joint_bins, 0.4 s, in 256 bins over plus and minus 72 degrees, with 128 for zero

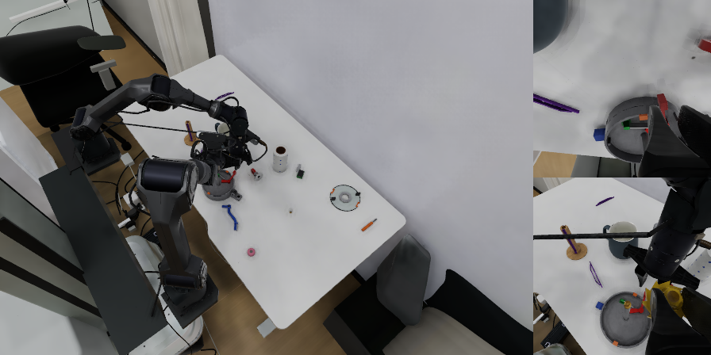R joints 44 101 -38 4 -20 -3, 296 -12 231, 55 54 -64, 69 -72 0, 21. L joints -32 150 -110 -6 63 -40, 364 30 66, -18 -3 -98, 17 -99 0, 21. Camera -2 -611 1095, 34 43 -84, 78 -62 0

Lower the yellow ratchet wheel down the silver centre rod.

134 134 128 129 123 127 1 128 128 128 128 128 128 56
